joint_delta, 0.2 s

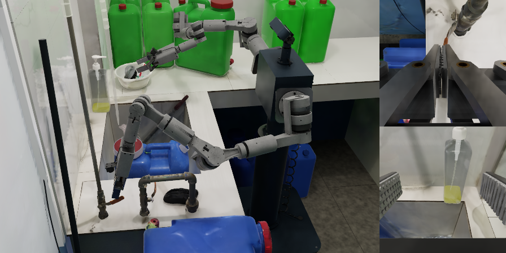R joints -13 61 49 -122 24 111 72, 593 -193 248, 93 0 -37, 0 -100 0, 78. L joints 5 60 -64 -48 -46 107 -17, 675 525 126, 29 10 -95, 1 -99 -10, 1. Camera 533 1560 1096, -9 -82 -56, -99 11 0

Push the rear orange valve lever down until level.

R502504496503491502501502 L517501497489500492495501
